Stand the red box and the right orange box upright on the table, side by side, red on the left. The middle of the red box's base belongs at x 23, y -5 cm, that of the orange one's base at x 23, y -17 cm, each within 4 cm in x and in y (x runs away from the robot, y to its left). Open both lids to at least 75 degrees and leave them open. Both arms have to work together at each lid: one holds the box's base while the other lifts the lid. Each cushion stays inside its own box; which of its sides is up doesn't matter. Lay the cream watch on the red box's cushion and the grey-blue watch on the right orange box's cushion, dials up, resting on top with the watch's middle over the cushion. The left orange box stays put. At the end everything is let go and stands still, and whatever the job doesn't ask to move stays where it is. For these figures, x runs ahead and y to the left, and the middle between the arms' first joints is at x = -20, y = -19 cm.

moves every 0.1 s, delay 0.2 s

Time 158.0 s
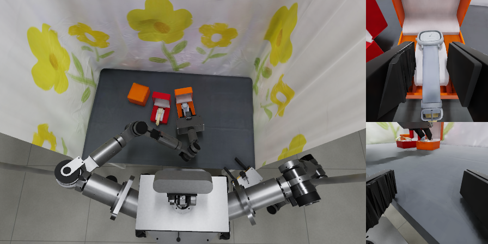C573 R564821290438514577578500563073e654766267 L504812364486555582599501516033e453737316

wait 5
L500497499
L500494498
L501488497
L501482495
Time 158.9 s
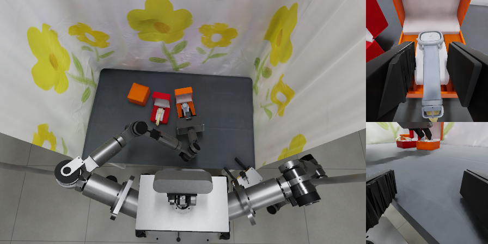C573 R564821290438514577578500563073e654766267 L504812364486556582599501516033e453737316

L501477490499501500539
L501473486499502500539
L499473478497504499514
L497475470495507499500
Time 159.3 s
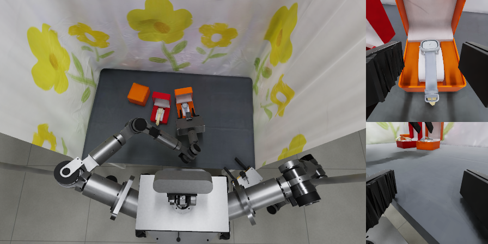C573 R564821290438514577578500563073e654766267 L504803360487556582599501514065e452733319

L496477471496507499500
L496478473496507499500
L498484477496506500500
L499487483497504500500
